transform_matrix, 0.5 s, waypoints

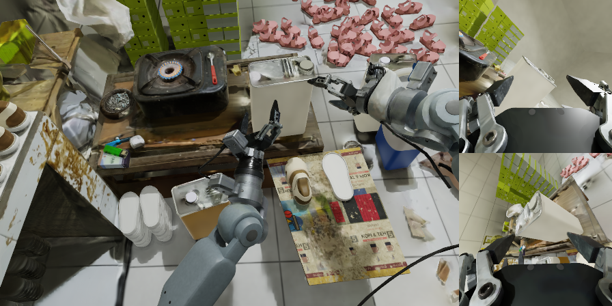R 700 -171 564, 67 59 -46, 1 -63 -78, 101. L 667 -25 560, 97 -19 17, -25 -68 69, 101. Camera 150 -8 1166, 53 8 -84, 1 -100 -9
right matrix: 0.746 0.014 0.666 0.700 -0.512 -0.627 0.587 -0.171 0.426 -0.779 -0.460 0.564; gripper: 0.101
left matrix: 0.019 -0.254 0.967 0.667 0.706 -0.682 -0.193 -0.025 0.708 0.686 0.167 0.560; gripper: 0.101

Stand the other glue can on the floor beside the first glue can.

right matrix: 0.747 0.016 0.665 0.737 -0.511 -0.625 0.590 -0.168 0.425 -0.781 -0.458 0.563
left matrix: 0.018 -0.252 0.967 0.706 0.707 -0.681 -0.191 -0.026 0.707 0.687 0.166 0.556
